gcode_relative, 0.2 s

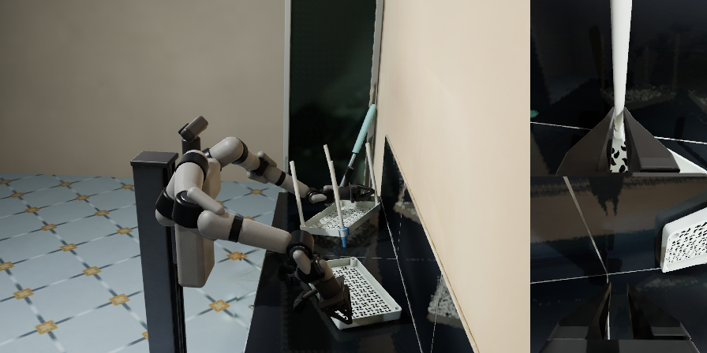R 541 -392 124, 52 8 -85, 1 99 11, 25. L 638 515 121, 99 9 9, 7 -99 12, 13. Base. Camera 500 -1552 925, -14 93 -34, 99 15 0

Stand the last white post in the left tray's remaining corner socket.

T1 G91 G1 X0.0 Y0.0 Z0.0 A0.0 B0.0 C0.0 S25.0
T2 G91 G1 X0.0 Y0.0 Z0.0 A0.0 B0.0 C0.0 S0.0
